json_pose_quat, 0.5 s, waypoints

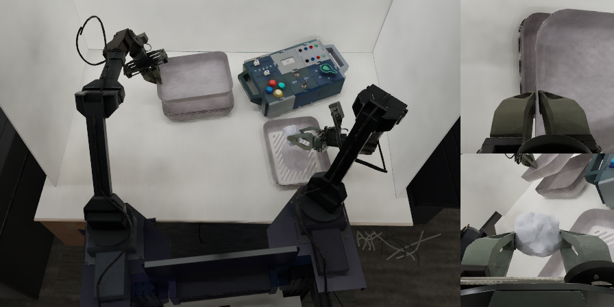R 232 -262 165, 42 86 -28, 60 -49 -63, 55. L 524 150 138, -3 -33 -94, 5 -94 33, 2. Camera -425 15 1233, 50 -6 -86, -12 -99 0
{"right": {"position": [0.232, -0.262, 0.165], "rotation": [0.477, -0.784, -0.160, -0.363], "gripper": 0.055}, "left": {"position": [0.524, 0.150, 0.138], "rotation": [0.170, 0.985, 0.021, -0.019], "gripper": 0.002}}

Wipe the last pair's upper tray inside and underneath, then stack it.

{"right": {"position": [0.187, -0.331, 0.148], "rotation": [0.254, -0.779, -0.499, -0.281], "gripper": 0.030}, "left": {"position": [0.533, 0.148, 0.121], "rotation": [0.163, 0.986, 0.018, 0.000], "gripper": 0.000}}
